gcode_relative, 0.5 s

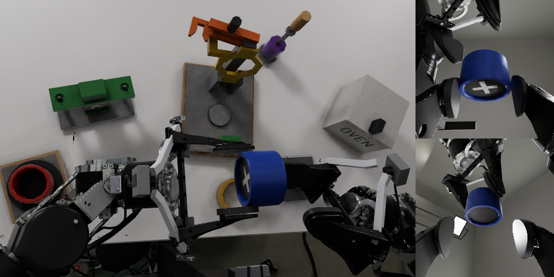R 155 -9 310, 30 91 28, -69 1 73, 79. L 170 56 320, 6 -84 53, 100 5 -4, 62. Camera 145 200 707, 17 -25 -95, -2 -97 25

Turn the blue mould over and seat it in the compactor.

T1 G91 G1 X8.7 Y19.3 Z5.5 A-0.2 B2.0 C0.5 S79.7
T2 G91 G1 X0.0 Y0.0 Z0.0 A0.3 B-0.2 C0.2 S45.3
